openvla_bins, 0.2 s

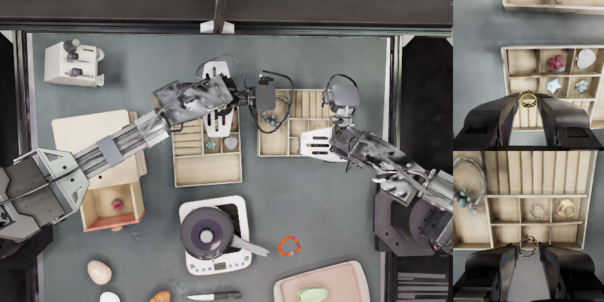R 208 -11 814, -7 -8 99, 100 0 7, 23. L -29 -104 809, -10 -5 99, 4 100 5, 20. Camera 868, 7 7 -99

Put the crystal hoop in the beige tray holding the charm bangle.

129 129 139 128 128 130 59 125 128 139 129 129 129 0
